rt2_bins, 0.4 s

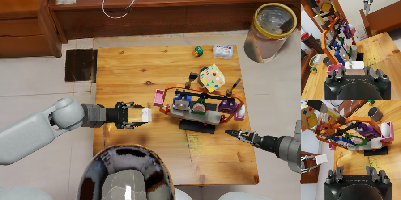R 319 -310 266, 46 63 -62, -1 -70 -72, 59. L 397 -12 241, 24 -80 -55, -92 -1 -38, 49. Camera -64 -32 1318, 44 0 -90, 0 -100 0

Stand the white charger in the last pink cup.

0 129 92 140 119 114 142 104 148 121 137 148 148 123 238
